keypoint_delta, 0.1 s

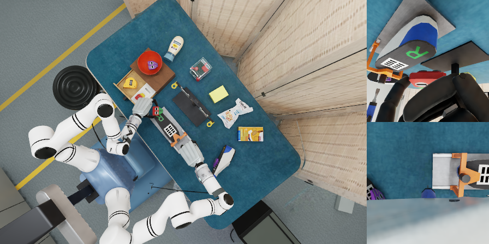R 30 1017 -108, -10 99 -12, -65 3 76, 21, tips -30 84 133, -35 120 133, -30 80 72, -46 83 66, -64 89 60. L -161 1093 104, 70 68 -20, 16 12 98, 51, tips 35 68 137, 39 134 135, 32 81 71, 49 85 65, 65 90 57. Camera 1235, -1 100 4, 100 1 0

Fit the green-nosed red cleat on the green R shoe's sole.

R500500500487501516514499484t500500500m500500500 L517499494491488422499501521t500500500m500500500r500500500
